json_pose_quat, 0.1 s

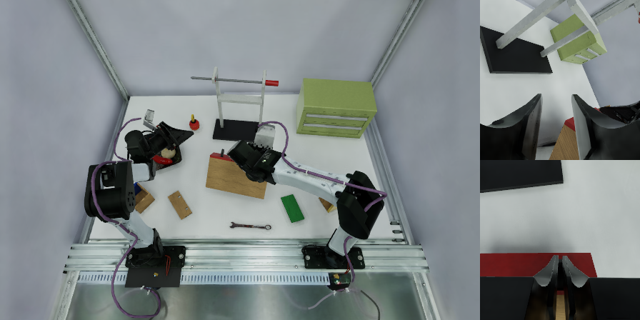R 312 -55 153, 80 -16 -59, -21 -98 -2, 7. L 407 211 175, 74 -68 -2, -38 -43 82, 36. Camera -174 2 951, 51 1 -86, 1 -100 -1
{"right": {"position": [0.312, -0.055, 0.153], "rotation": [0.037, 0.885, -0.100, 0.454], "gripper": 0.007}, "left": {"position": [0.407, 0.211, 0.175], "rotation": [0.527, 0.710, 0.078, 0.461], "gripper": 0.036}}

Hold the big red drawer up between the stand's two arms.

{"right": {"position": [0.312, -0.053, 0.177], "rotation": [0.032, 0.847, -0.076, 0.525], "gripper": 0.000}, "left": {"gripper": 0.034}}
